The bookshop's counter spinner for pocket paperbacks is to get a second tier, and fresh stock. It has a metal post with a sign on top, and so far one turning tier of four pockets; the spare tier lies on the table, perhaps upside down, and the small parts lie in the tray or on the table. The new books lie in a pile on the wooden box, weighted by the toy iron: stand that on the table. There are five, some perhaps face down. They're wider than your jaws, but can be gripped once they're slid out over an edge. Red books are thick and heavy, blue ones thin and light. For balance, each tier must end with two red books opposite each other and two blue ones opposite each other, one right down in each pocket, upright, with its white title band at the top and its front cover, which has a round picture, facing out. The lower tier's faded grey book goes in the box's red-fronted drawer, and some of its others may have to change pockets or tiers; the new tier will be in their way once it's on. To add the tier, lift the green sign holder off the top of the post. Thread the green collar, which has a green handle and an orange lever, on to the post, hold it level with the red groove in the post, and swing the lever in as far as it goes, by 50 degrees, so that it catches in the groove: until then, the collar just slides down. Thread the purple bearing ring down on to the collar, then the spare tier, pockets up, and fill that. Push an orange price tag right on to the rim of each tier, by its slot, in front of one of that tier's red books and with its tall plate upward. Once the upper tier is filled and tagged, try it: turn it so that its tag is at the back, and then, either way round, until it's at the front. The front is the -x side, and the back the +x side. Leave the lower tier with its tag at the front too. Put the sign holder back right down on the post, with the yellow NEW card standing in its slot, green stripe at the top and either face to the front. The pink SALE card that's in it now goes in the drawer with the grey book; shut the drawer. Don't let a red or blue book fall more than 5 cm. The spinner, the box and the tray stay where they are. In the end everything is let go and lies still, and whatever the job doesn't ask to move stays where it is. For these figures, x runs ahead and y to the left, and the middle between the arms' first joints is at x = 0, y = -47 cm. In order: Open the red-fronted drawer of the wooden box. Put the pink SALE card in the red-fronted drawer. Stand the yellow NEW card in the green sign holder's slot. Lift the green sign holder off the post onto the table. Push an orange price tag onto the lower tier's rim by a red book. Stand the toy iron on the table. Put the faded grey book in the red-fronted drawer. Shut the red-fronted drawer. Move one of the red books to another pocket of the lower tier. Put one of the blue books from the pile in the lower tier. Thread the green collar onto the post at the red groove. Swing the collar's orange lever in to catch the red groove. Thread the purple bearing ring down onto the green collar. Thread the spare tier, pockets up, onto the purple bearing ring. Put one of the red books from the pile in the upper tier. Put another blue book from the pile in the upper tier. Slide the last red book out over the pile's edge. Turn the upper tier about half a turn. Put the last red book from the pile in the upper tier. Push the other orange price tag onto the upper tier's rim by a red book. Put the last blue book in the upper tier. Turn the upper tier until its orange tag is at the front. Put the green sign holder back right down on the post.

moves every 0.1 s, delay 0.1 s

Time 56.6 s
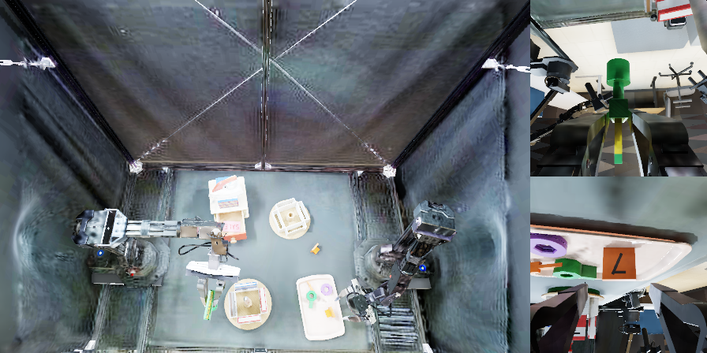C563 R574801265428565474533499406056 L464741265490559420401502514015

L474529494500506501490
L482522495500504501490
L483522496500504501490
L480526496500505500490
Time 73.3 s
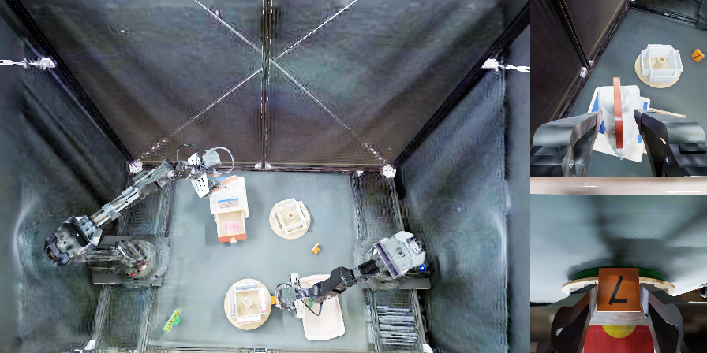C563 R517806274424564491512501401037 L466746370560576524464499593033

R505503500499500500490
R505503500
R504501500
R501498500
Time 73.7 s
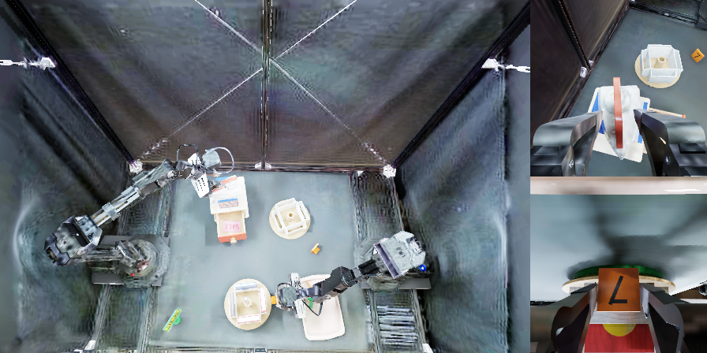C563 R517806274423563491512500401037 L466746370560576524464499593033

R501498500
R500500501
hold
R498500500
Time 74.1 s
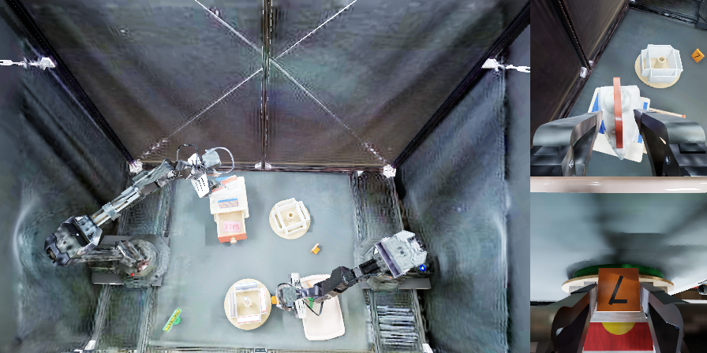C563 R517805274424564490513500401037 L466746370560576524464499593033

R497500500
R495500501
R495501501
R500500500
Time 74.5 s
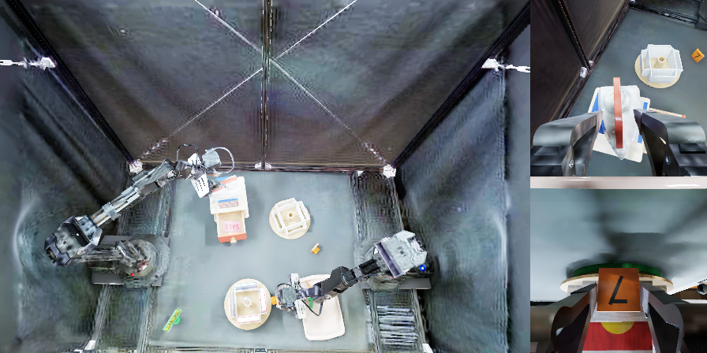C563 R517805273424564490513499401037 L466746370560576524464499593033

R500500500
hold
hold
hold
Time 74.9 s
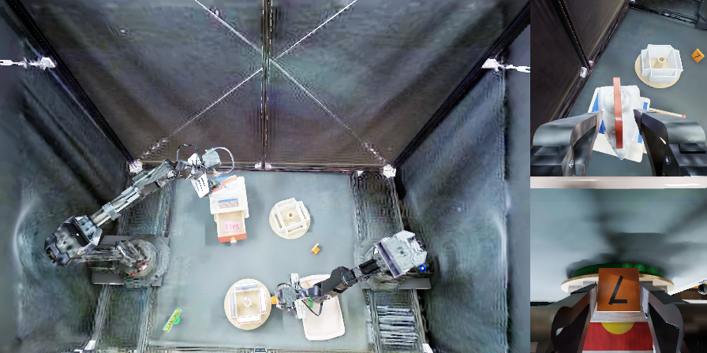C563 R517805273424564490512500401037 L466746370560576524464499593033

hold
R502502501
R505503502
R506504503501500499490
R505506502
R503508501
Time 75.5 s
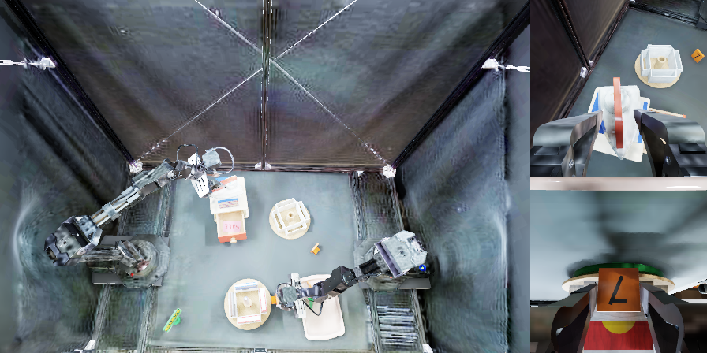C563 R517805274423564491512500401037 L466746370560576524464499593033

R502508501
R501508501500500499490
R500508501
R499507501
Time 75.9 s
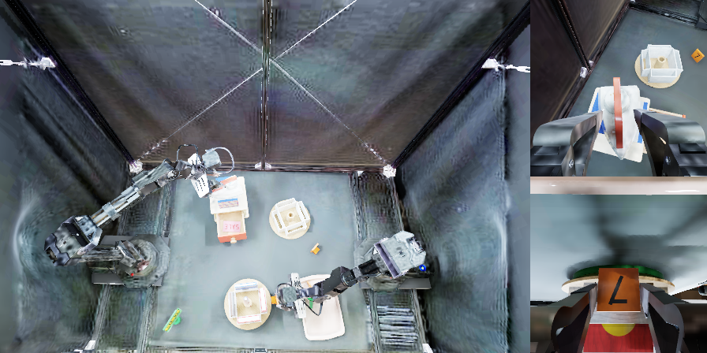C563 R517806274423564490513500401037 L466746370560576524464499593033

R499506501
R497504501
R496504502
R496504501
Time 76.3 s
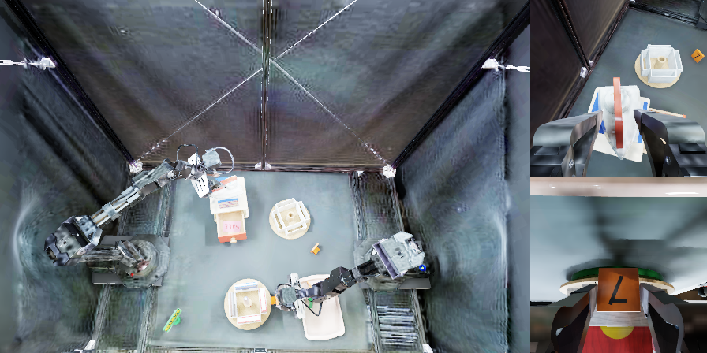C563 R517806273423564490513500401037 L466746370560576524464499593033

R495504502
R494503502
R495504502
R496504501
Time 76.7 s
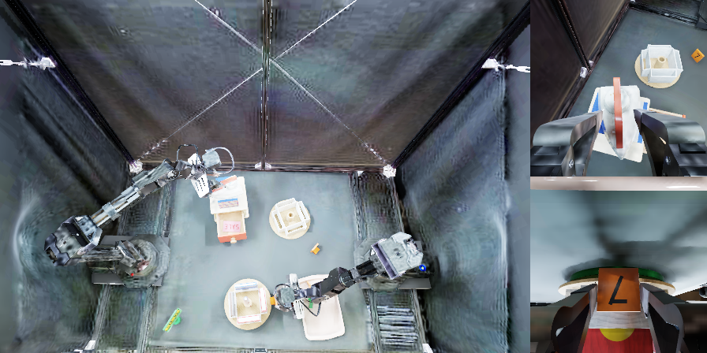C563 R515807273424564490513500401037 L466746370560576524464499593033

R497504501
R498504502
R499503502
R499503502
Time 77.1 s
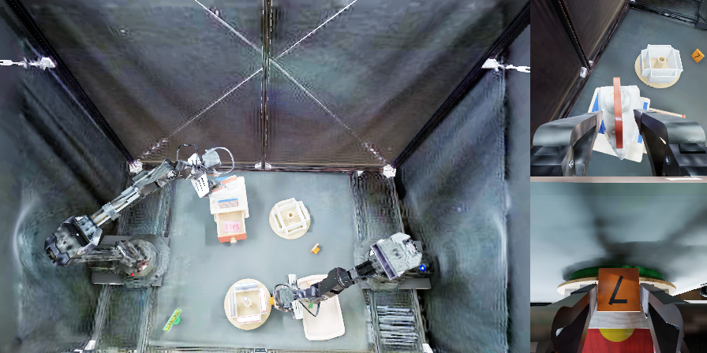C563 R515807273424564490513500401037 L466746370560576524464499593033

R499503502
R500504502
R500502502
R501503501
R500500500
hold
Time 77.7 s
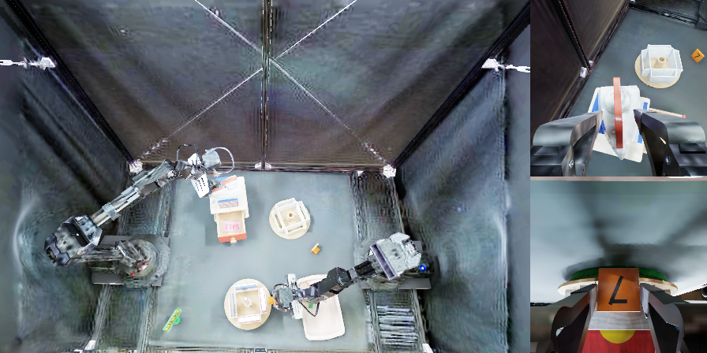C563 R514807273424564490513500401037 L466746370560576524464499593033

R500499500
R501498500
R502497500
R502497500
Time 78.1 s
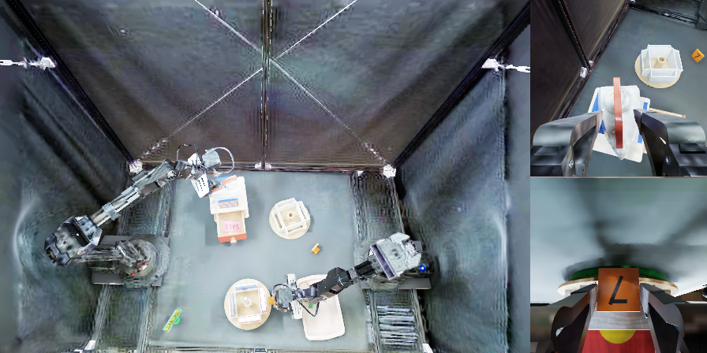C563 R514807273424564491512500401037 L466746370560576524464499593033

R501497500
R501497499
R499497500500499501490
R495497500
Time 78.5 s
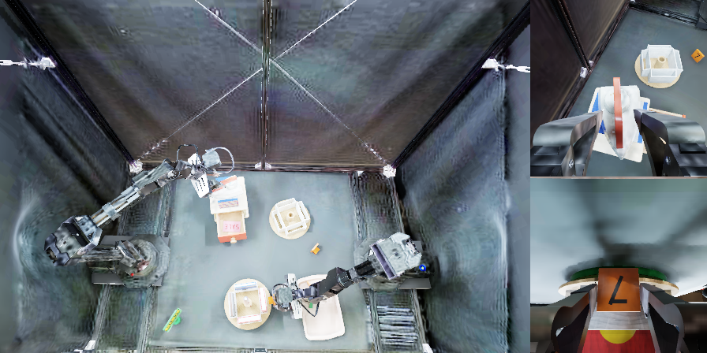C563 R514807273424565491512500401037 L466746370560576524464499593033

R494497501
R494498500
R495499499499499501490
R496500499
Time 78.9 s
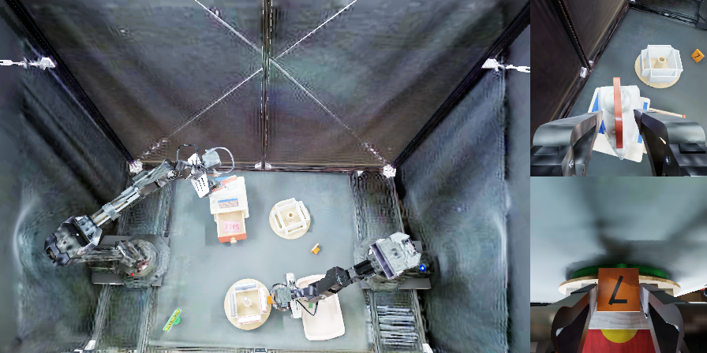C563 R513807274424564490513500401037 L466746370560576524464499593033

R497500499
R498499499
R498498499
R498498499
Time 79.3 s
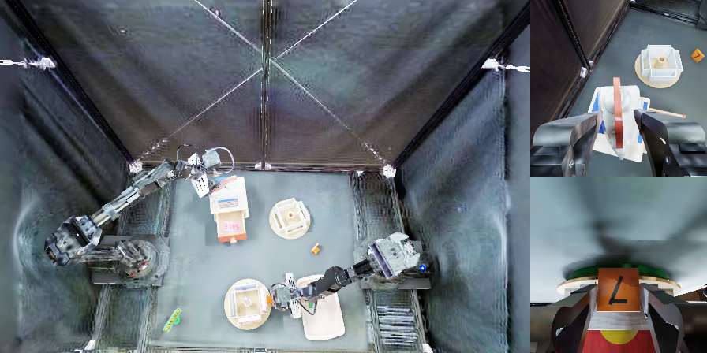C563 R513807274424564489514500401037 L466746370560576524464499593033

R498498499
R498499499
R498499499
R498499499
R499499499500500500515
R499499499500500500515
R498499499500500501513
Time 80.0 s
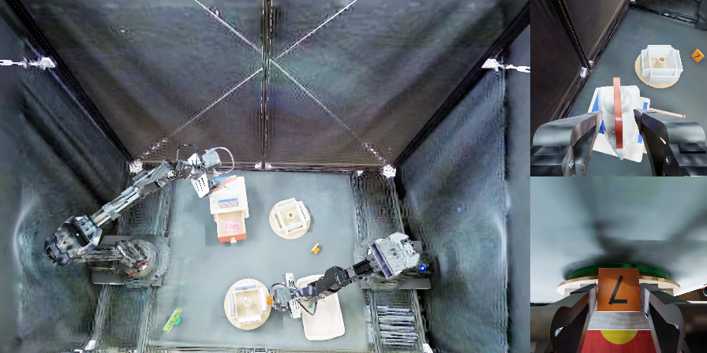C563 R512807274424564489514500401044 L466746370560576524464499593033

hold
hold
hold
hold
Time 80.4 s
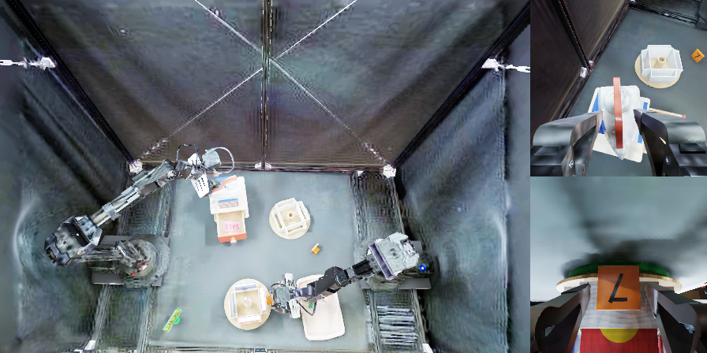C563 R512807274423563489514500401051 L466746370560576524464499593033

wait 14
L504506502500499500500
L507512504499498500500
L507512504
L507514502
L506514502
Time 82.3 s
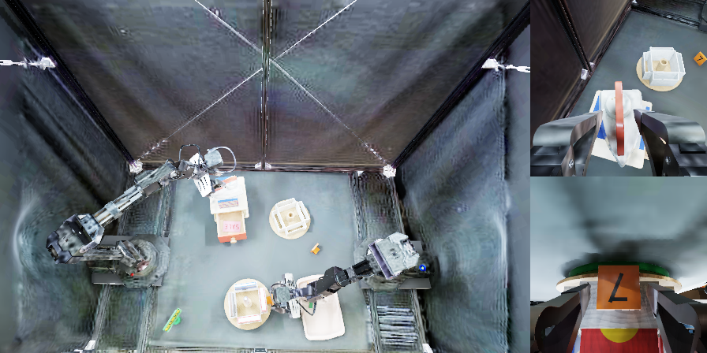C563 R512807274423563489514500401051 L468747371560576525463499593033

L505514501
L504514500
L503512500
L503513500
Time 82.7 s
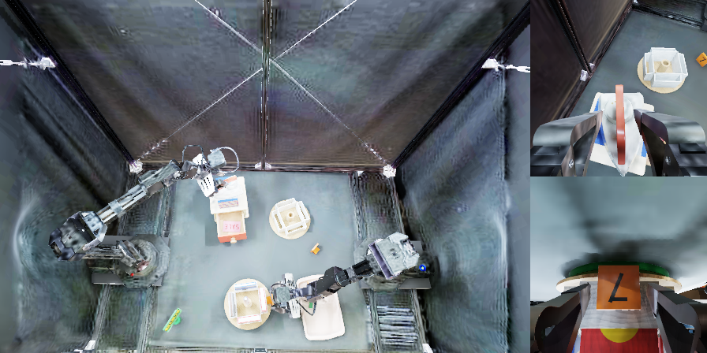C563 R512807274423563489514500401051 L470750373560576525462499593033

L503512500
L503512500
L501510499
L500508498
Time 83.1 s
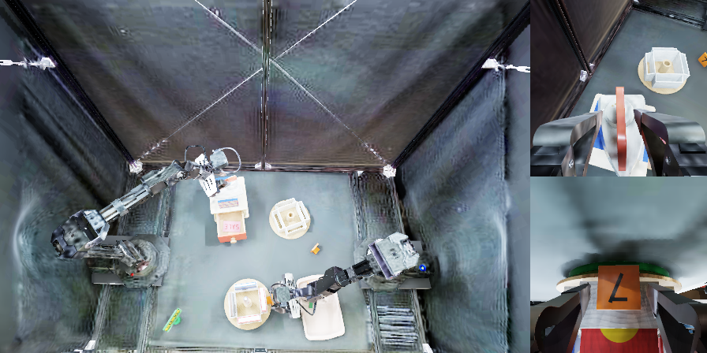C563 R512807274423563489514500401051 L472751373560576525462499593033

L499507498
L500507498
L500507498499499501466
L499506498499500501466
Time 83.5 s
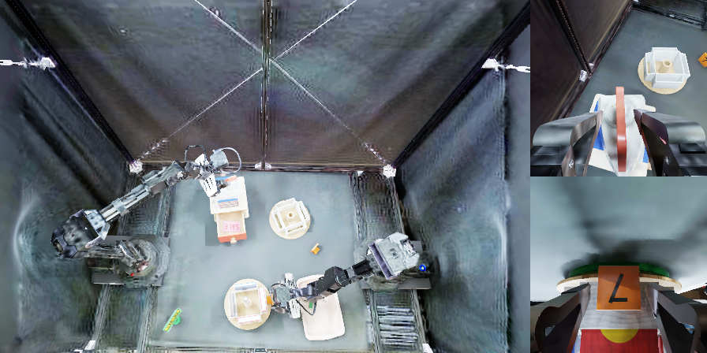C563 R512807274423563489514500401051 L472752373560576525462499593026

L499505498499500501481
L499504499499500501491
L499504499499500501491
L499504499499500501491
L498504500
L499504499
L499503499
L499503499
L499503500
L499503500
L499503500
L499503499
L499503499
L499503500
R510492502 L499492500
R520485504 L500481500
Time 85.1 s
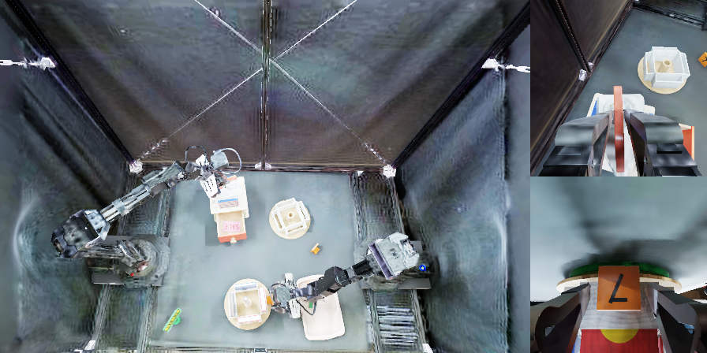C563 R512807274424564490514500401051 L472752373560576525462499592010

R518473502500500500500 L491471493500502500491
R512466501500502500500 L484461488502503498491
R506472500498505499500 L476462483503504496491
R503483499497508499500 L470469482503505496491
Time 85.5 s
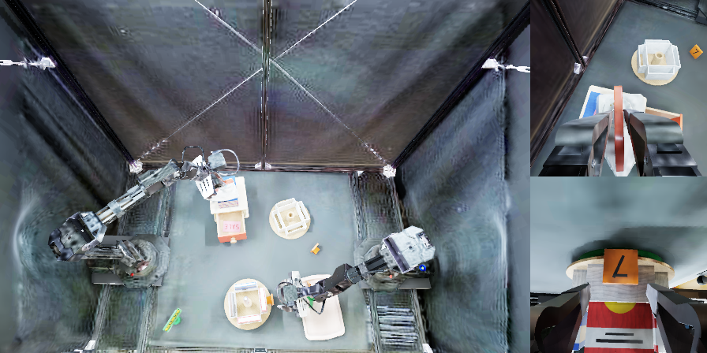C563 R518798275424564491513502401051 L468748368558579521465501594010

R500488499497509499500 L466479481502504497491
R498490498497507500500 L475487487502503498491
R497486497497508501500 L475495486502503498491
R497484497497510502500 L472502483501504498491
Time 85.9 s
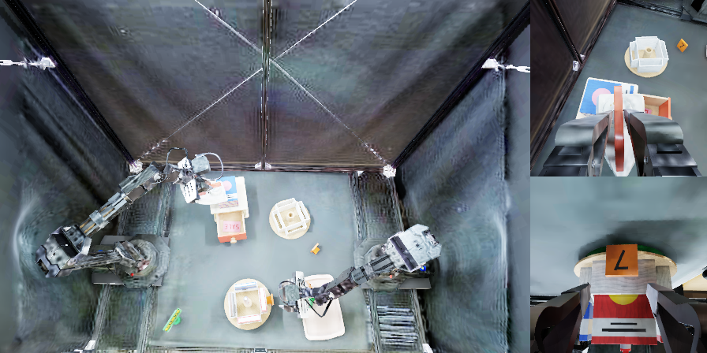C563 R519796275425566497505501400051 L458743362561577518471500596010

R497482495497511502500 L467506482501504498491
R497486495497508501500 L476503488
R498485495497509501500 L478508488500502498491
R500483494497512501500 L476515486500504499491
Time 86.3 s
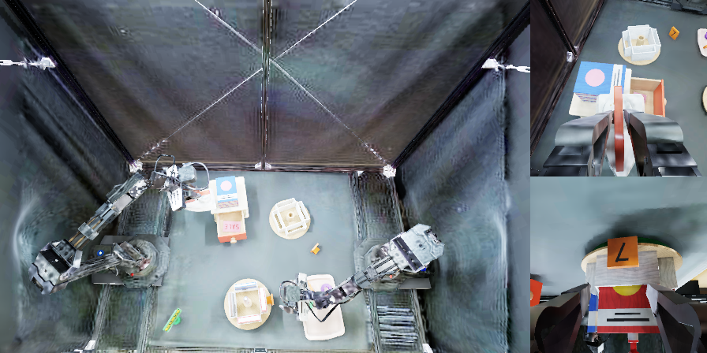C563 R520793275425566504494499400051 L448746356562577516476500597010

R501481492497513501500 L472519486500504499491
R500485493498509501500 L480513491
R501486493497510501478 L483517492500502498491
R503486492497512501478 L482524491500504498491
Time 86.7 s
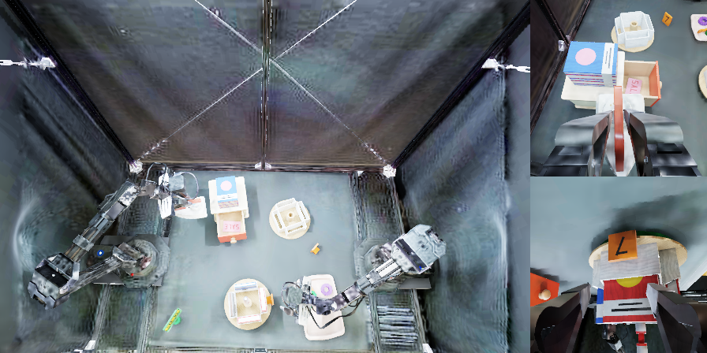C563 R522790274427567514480499402047 L440753351562577512481499598010

R504485489498513501488 L479529492500504499491
R502488491498509501500 L485520495
R503491491498509500500 L490523497499502499491
R504493491498511500500 L492529498499504498491
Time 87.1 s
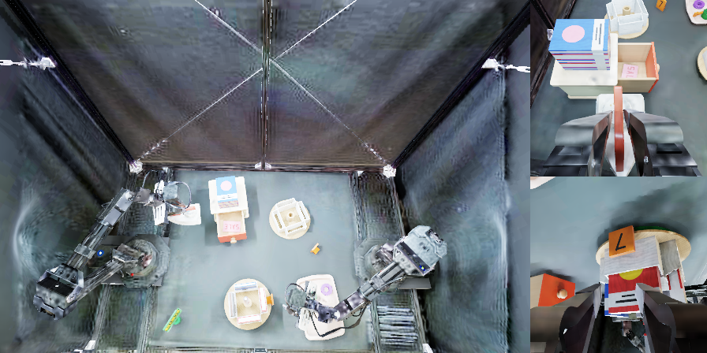C563 R524787272430568523466497406030 L433763348563577510487499599010

R506494489499512500500 L490535499499504498491
R504495489499509501500 L493526501
R505496490498510500500 L499526504499502499491
R506496490498511500500 L504531507499504499491
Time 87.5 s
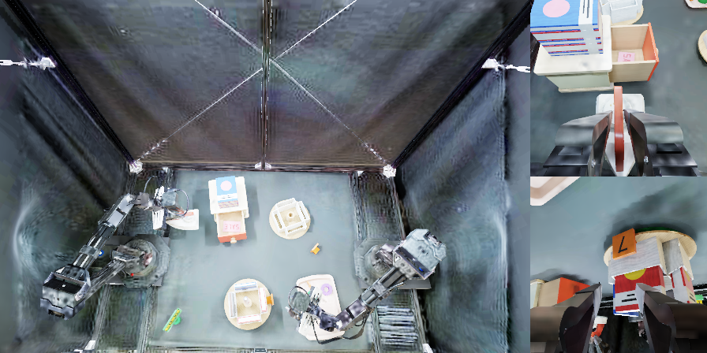C563 R527786270434569532454497411030 L430774347564577506492499600010

R507497489498513500500 L505538508499504499491
R504497490498509501500 L504527507
R504498491498509501500 L508525510499502499491
R505498491498511500500 L514528513499504499491
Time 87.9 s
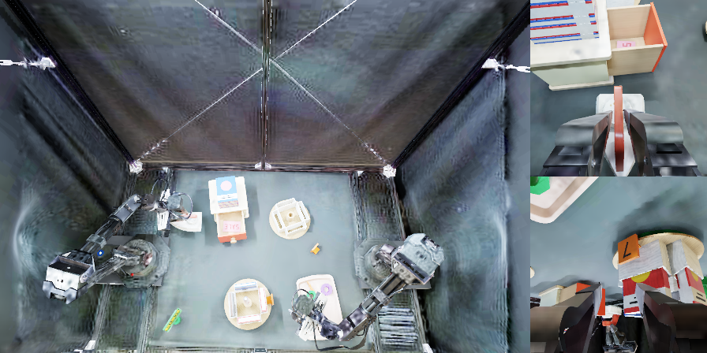C563 R530786268440570539442496418030 L431785349564577503497498600010

R507499489499513500500 L518533515499504499491
R505499490499509500500 L515524510499503499491
R508501489498512500500 L508511507
R511502489498517500500 L504502504
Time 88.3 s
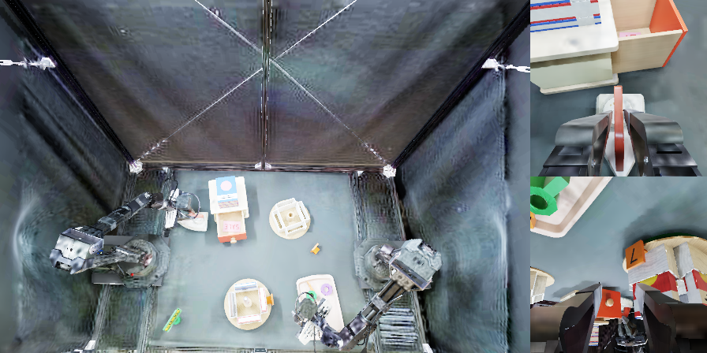C563 R533787266447571547431497427030 L436795353564577499502499600010

R514504487498520500500 L503498503
R515506487498521499500 L503497503
R515508488498521499500 L502497503
R514510489497522499500 L502497502
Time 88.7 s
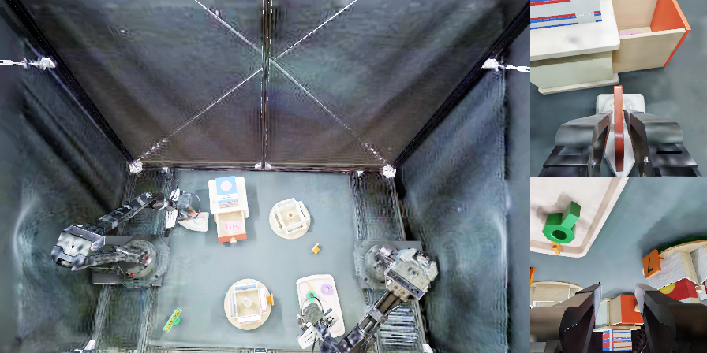C563 R539789263461573557415497447030 L436796353564577499502500600010

R514511492497522500500 L502497502
R513512494498521500500 L502498502
R512514496498521499500 L501498502
R511516499498521499500 L501498502
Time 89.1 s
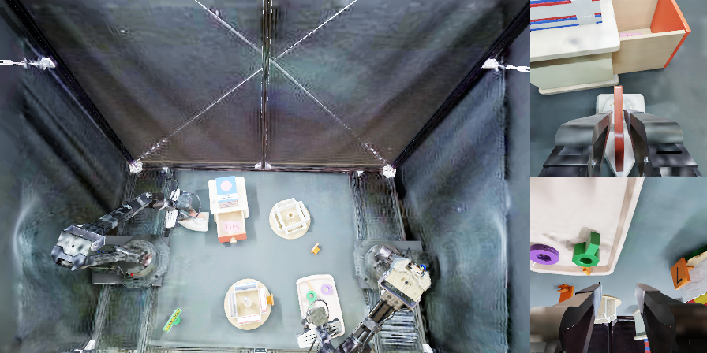C563 R545794261479575563404497472030 L436796353564577499502500600010

R505509500498514500500
R501508503498514500500
R500508504498514500500
R500509505498514500500
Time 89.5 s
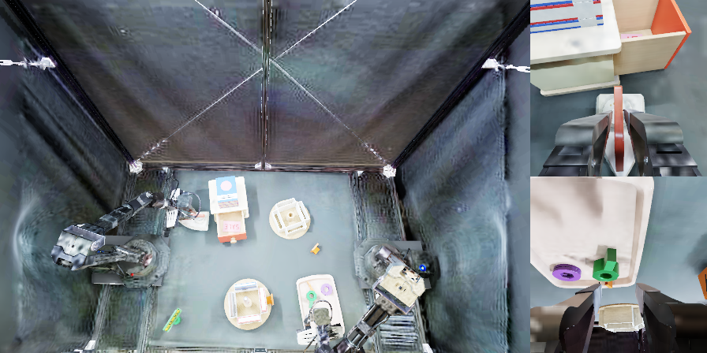C563 R549799261493576565400499490030 L436795353564577499502499600010

R499505503499509500500
R498504503499508500500
R497504503499508501500
R497505504499509501500
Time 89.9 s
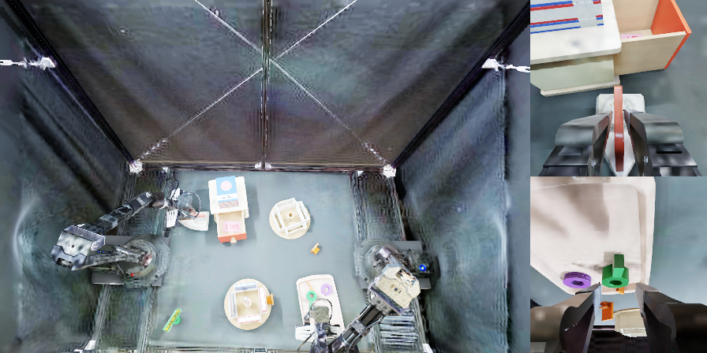C563 R550801262501576564400500502030 L436795353564577499502499600010

R497505505499510501500
R497505505499510501500
R497503504499507501500
R496501501499504501500
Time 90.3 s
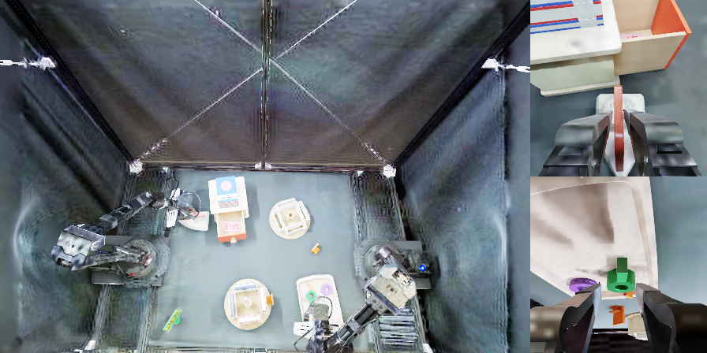C563 R551804264508577564401500512030 L436795354564576499502499600010

R496500500
R496499500
R496499500
R495498501
R496498500
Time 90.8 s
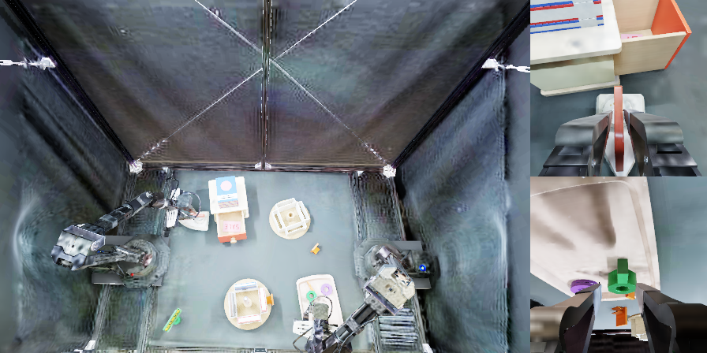C563 R551804264509577563401500514030 L436795354564577499502499600010

R498499500
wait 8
L500503500
L499507500501500499491
L499507499
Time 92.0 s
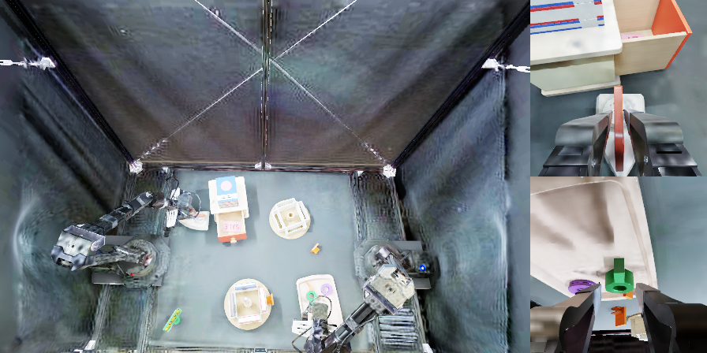C563 R550804264509577563401499515030 L437795354565576500502498600010

L499509497500500499491
L498511496
L497511496
L497511496499499499491
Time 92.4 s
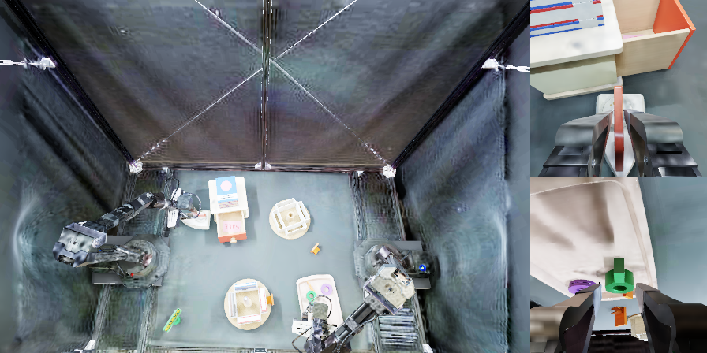C563 R550804264509577563401499515030 L437797355566575501503496600010

L497512495
L496511495
L500500500500500500491
L500500500
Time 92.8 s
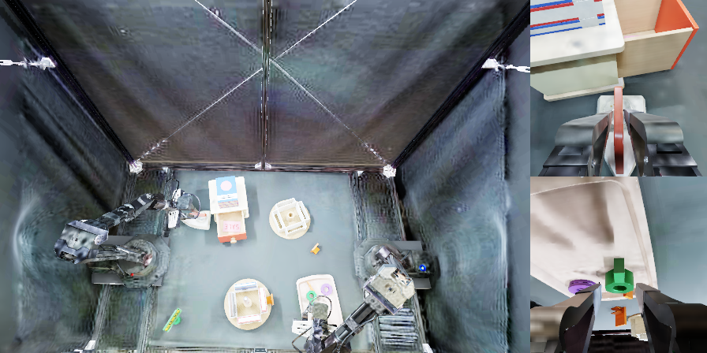C563 R550804264509577563401499515030 L438797355568574502503494600010

hold
hold
hold
L499501500500500500527
L499501500500500500527
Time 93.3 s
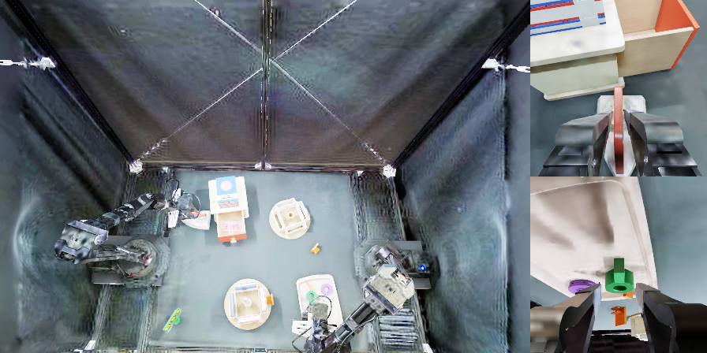C563 R550804264509577563401499515030 L438797355567574502503494600013

L500501499500500500520
hold
hold
hold
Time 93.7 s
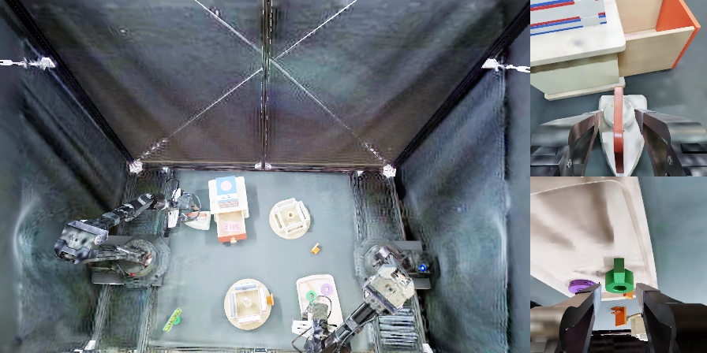C563 R550804264509577563401499515030 L438798355567574502503494600035

hold
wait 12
L491491499
L482482499
L484467500500501500500
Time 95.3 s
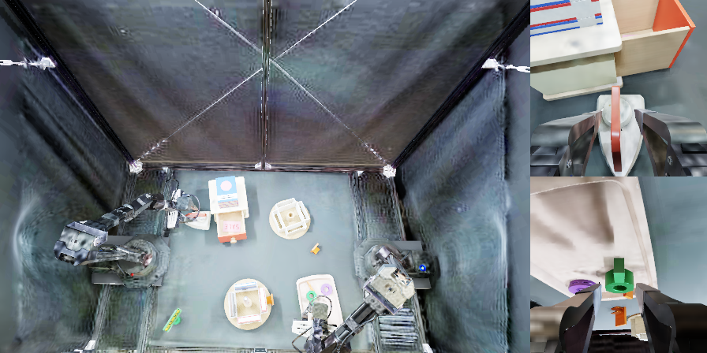C563 R550804264509577563401499515030 L436796354567574501504494600035

L490458500500504500500
L504453492501512501500
L512454483502518501500
L519462475502520501492
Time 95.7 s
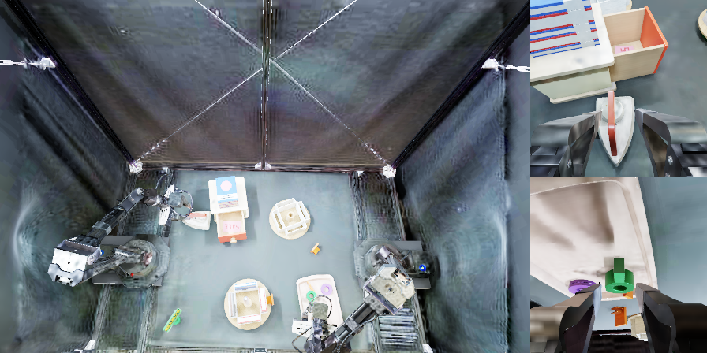C563 R550804264509577563401499515030 L433785352567574497508497600035

L521471471502519501492
L518478476502515500495
L519482475502514500500
L521484473501515500500
